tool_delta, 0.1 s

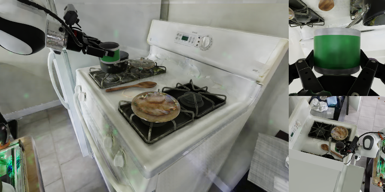R -131 160 597, 84 33 42, -41 -12 91, 82. Camera 354, 2 53 84, 100 -4 0

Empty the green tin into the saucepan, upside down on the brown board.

R484577519492496539460
